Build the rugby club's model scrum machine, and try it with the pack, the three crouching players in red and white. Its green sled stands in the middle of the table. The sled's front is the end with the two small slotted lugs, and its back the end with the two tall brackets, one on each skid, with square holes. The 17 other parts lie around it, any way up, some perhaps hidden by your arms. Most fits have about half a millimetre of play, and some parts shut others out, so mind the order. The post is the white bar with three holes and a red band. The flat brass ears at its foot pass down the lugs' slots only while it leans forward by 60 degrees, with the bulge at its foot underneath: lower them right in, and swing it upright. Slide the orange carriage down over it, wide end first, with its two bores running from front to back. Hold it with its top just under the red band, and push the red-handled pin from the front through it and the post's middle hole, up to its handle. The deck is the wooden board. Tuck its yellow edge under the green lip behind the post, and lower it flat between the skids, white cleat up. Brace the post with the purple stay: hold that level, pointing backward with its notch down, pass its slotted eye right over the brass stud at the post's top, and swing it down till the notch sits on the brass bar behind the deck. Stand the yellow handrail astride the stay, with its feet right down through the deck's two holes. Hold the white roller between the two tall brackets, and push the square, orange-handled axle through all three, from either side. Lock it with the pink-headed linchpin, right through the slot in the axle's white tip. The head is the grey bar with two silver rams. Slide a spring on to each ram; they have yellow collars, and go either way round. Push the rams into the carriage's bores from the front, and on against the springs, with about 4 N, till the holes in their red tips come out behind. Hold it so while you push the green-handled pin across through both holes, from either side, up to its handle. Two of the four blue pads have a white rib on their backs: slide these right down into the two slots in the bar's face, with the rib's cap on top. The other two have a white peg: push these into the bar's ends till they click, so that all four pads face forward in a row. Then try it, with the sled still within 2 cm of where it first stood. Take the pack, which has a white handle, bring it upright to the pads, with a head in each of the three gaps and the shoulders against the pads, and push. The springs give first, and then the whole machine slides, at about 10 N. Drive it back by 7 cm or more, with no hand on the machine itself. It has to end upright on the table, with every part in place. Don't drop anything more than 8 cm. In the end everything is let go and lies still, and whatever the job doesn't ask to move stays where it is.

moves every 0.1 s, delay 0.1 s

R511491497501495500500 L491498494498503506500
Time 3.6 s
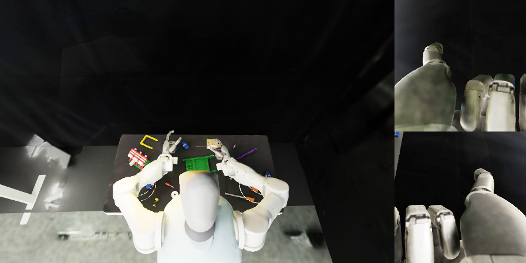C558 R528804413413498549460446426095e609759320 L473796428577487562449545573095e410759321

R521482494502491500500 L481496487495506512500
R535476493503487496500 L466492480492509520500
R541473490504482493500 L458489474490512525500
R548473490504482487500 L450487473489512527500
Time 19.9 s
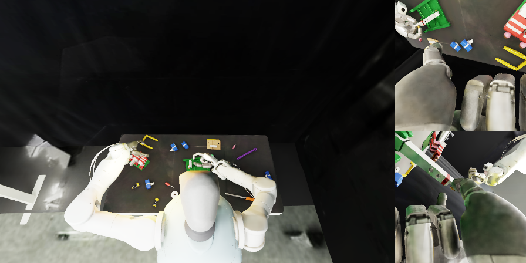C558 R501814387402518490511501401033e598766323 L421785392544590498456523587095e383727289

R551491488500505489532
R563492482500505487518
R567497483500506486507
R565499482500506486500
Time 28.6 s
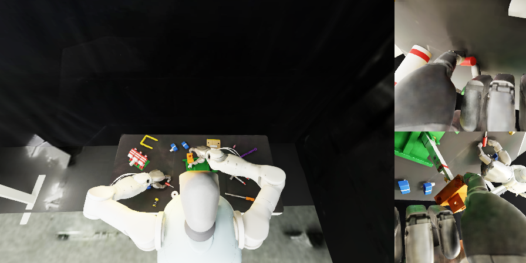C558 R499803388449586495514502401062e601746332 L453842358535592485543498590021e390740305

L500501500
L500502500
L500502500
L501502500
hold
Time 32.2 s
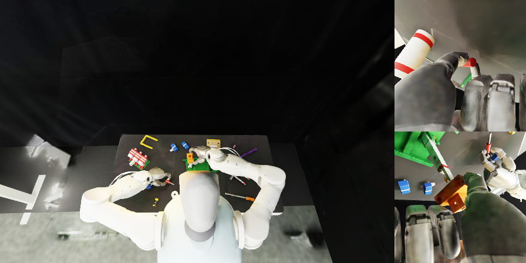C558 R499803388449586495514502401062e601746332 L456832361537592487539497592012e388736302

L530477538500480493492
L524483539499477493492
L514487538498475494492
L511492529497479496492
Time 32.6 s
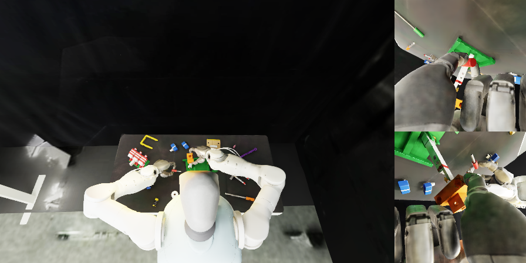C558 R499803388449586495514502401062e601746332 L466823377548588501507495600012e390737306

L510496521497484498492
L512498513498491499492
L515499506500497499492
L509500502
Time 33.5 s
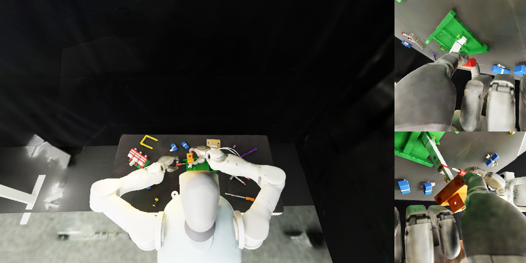C558 R499804388449586495514502401062e600746332 L473821385550586508487498599012e394739312

R499511499
R500510499
R500506499
hold
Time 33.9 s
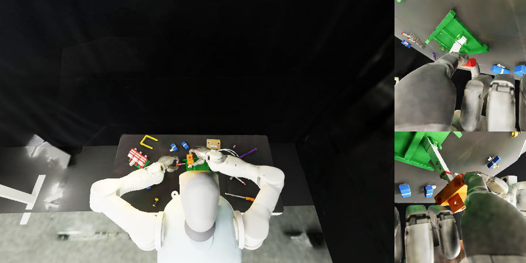C558 R499808387449586495514502401062e600747332 L473821385550586508486498599012e394739312

hold
hold
R501509500
R501518500500500499490
R500516500
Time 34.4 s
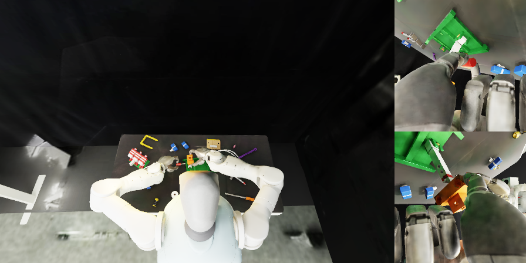C558 R499810388450586495514502401062e599748332 L473821385550586508486498599012e394739312

R500511500
R500506500
hold
hold
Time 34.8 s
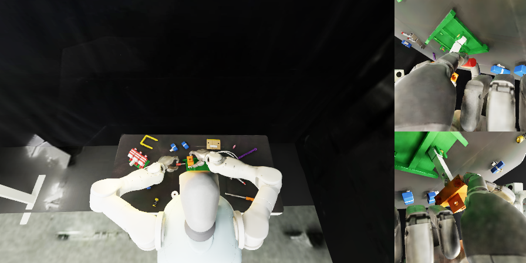C558 R499814388450586495514502401062e598750332 L473821385550586508486498599012e394739312

hold
R500511499
R500521499
R500523499
R500521500
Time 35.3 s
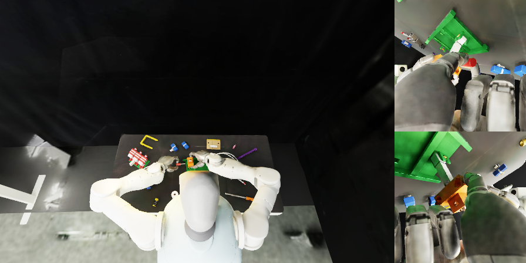C558 R499820387450586495514502401062e597752332 L473821385550586508486498599011e394739312

R500517499
R500512499
R500506500
hold
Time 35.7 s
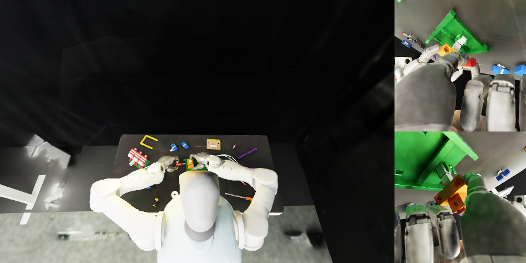C558 R499826387450586495514502401062e595755332 L473821385550586508486498599011e394739312

hold
hold
L500500500507500502492
L499500500515500503492
L499501499520500503492
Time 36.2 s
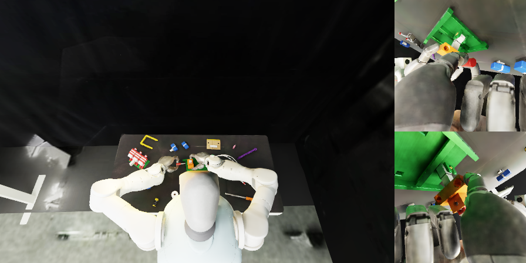C558 R499826387450586495514502401062e595755332 L473821386548586516486490599011e394739312

L499501499523500504492
L500501498523500504492
L500500499522500503492
L499501499521501503492
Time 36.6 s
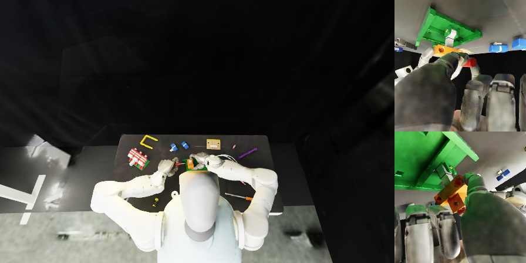C558 R499827387450586495514502401062e595755332 L472821386544578545488456589011e395745310

L499501499519500503492
L495506497514499503492e500545460
L497506496510499502492e504531473
L500504497505500501492
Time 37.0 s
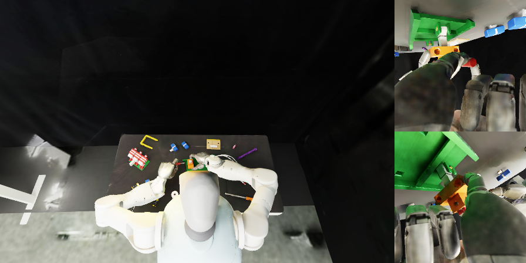C558 R499827387450586495514502401062e595755332 L472820387542565563490434575011e394760299

hold
hold
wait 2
L500500500493500499492
L501500500487500498492
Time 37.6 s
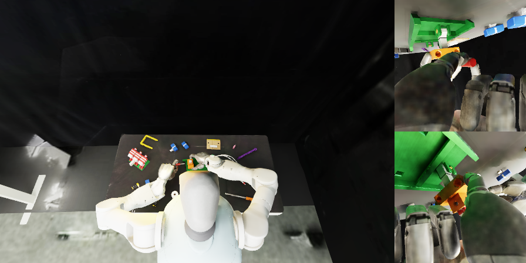C558 R499827387450586495514502401062e595755332 L472821386542565564490434574011e395763297

L501499500483500498492
L500500500479500497492
L500499501478500496492
L501499500477501497492e498495500
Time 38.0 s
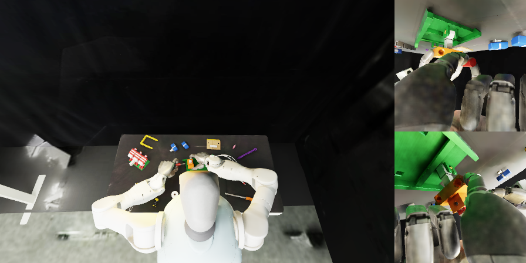C558 R499827387450586495514502401062e595755332 L472822386544579543487458590011e393758297

L501499500478501497492e499497502
L501501499478500496492
L501500501483500497492
L502499501488500498492
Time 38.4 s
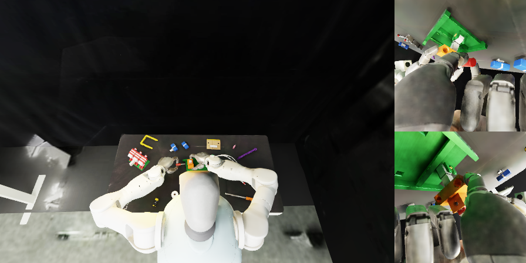C558 R499827387450586495514502401062e595755332 L473822385548586515487490599011e392756299

L501499500494500499492
hold
hold
hold
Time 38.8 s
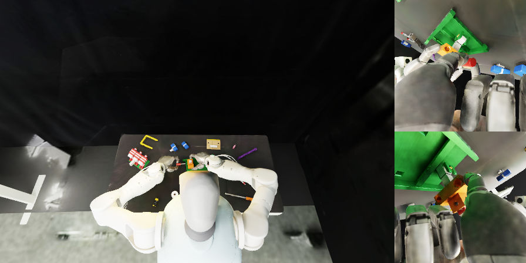C558 R499827387450586495514502401062e595755332 L473821385549587508486498599011e393756300

L503501501500499500492
L506501502500498499492
L509500502500498499492
L510500502
L511500502
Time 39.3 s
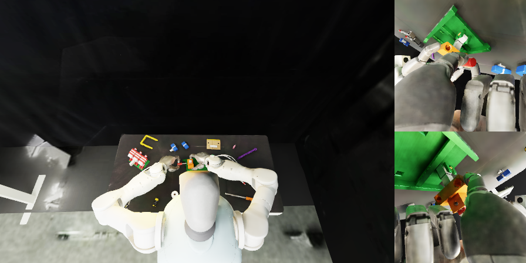C558 R499827387450586495514502401062e595755332 L476822386550586509484498599011e394758301

L510500502
L510500502
L510501501
L506500501
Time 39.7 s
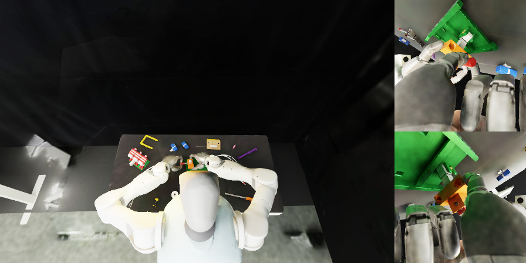C558 R499827387450586495514502401062e595755332 L480822387550586509484498599011e396759303

hold
hold
hold
L504500501500499500492
L508500501
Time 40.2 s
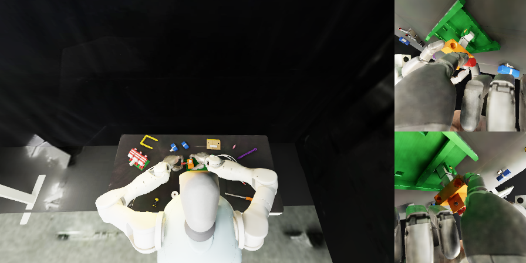C558 R499827387450586495514502401062e595755332 L482822387550586510484498599011e397760304

L505500501
hold
hold
hold
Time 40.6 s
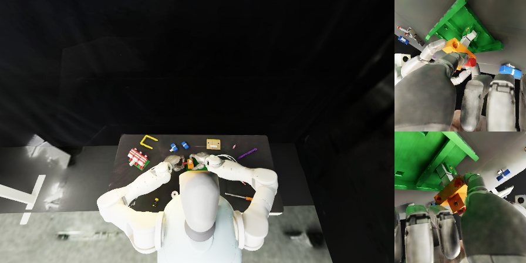C558 R499827387450586495514502401062e595755332 L483822387550586510483498599011e398761305

L504500500
L508500501
L505500501
hold
hold
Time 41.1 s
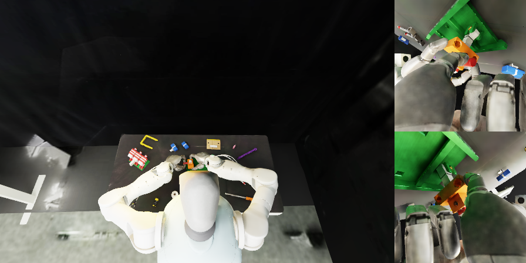C558 R499827387450586495514502401062e595755332 L485822387550586510483498599011e399761306

hold
L502500500
L505500500
L504500500
hold
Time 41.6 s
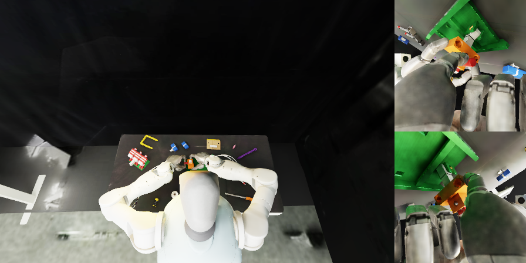C558 R499827387450586495514502401062e595755332 L486822388550586510483498599011e399762306

hold
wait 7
L501500501500499501492
L502500501
hold
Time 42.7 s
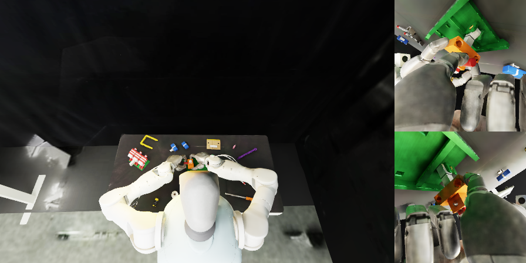C558 R499827387450586495513502401062e595755332 L486822388549586510482498598011e399762307

hold
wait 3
R500500500 L501499499
hold
hold
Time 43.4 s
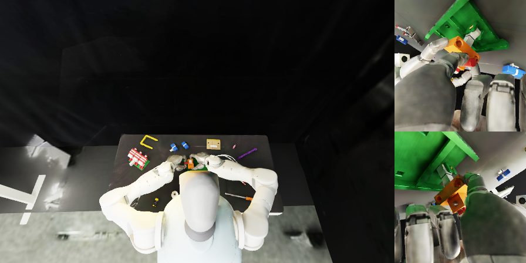C558 R499827387450587495513502401062e595755332 L486822388549587510482498598011e400762307

hold
hold
R500500501500500500515 L501500500500501500515
R500500501500500500515 L501500500500501500515
R500500500500501500512 L501500499500500500510
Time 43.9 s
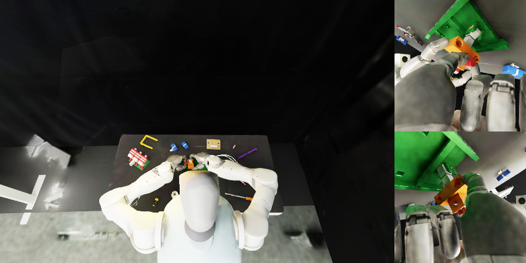C558 R499827387450586495514502401065e595755332 L487821388549587510483498598015e400762307

L499500500
hold
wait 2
R502492500 L497492500
R505484500 L494484499
